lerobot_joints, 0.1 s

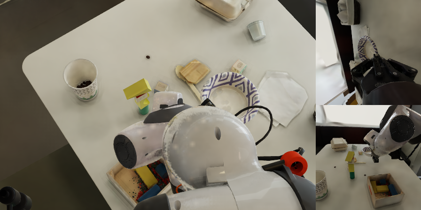R joints 4 15 5 -142 -102 139 61, 517 -19 95, 51 -55 -66, -43 49 -75, 9. Camera 119 95 1125, 37 2 -93, 5 -100 0
{"j1.pos": 4.4, "j2.pos": 15.4, "j3.pos": 5.2, "j4.pos": -142.1, "j5.pos": -102.2, "j6.pos": 138.8, "j7.pos": 60.6, "grip.pos": 11}

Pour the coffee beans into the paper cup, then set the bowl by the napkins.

{"j1.pos": 4.6, "j2.pos": 19.0, "j3.pos": 4.5, "j4.pos": -142.7, "j5.pos": -107.6, "j6.pos": 136.4, "j7.pos": 66.3, "grip.pos": 10}
